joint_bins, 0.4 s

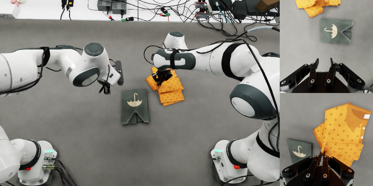R joints 50 28 -15 -114 28 128 4, 414 -149 71, -28 12 -95, 20 -96 -18, 10. L joints -50 2 2 -136 1 138 32, 340 156 165, 0 0 -100, -99 -17 0, 50. Camera -49 4 1023, 39 -3 -92, -1 -100 3

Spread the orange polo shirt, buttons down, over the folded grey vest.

128 129 128 128 128 128 128 0 128 128 128 128 128 128 128 141
